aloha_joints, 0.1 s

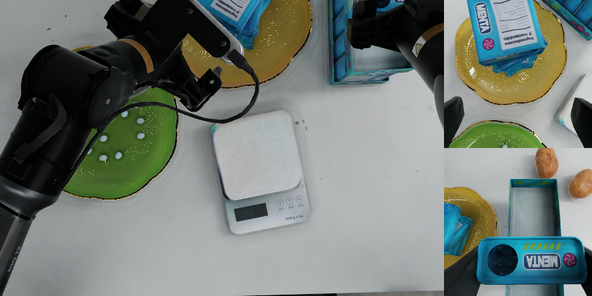R joints 11 97 -86 -6 46 11, 456 -227 235, 60 3 -80, 5 -100 0, 79. L joints -27 112 -105 -11 60 23, 421 27 203, 33 -34 -88, -74 -68 -1, 99. Camera 288 -29 805, 0 2 -100, -4 -100 -2
[-0.471, 1.949, -1.832, -0.197, 1.040, 0.402, 0.99, 0.193, 1.696, -1.506, -0.112, 0.799, 0.196, 0.79]

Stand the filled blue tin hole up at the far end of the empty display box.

[-0.471, 1.949, -1.832, -0.197, 1.040, 0.402, 1.00, 0.168, 1.763, -1.624, -0.131, 0.827, 0.209, 0.74]
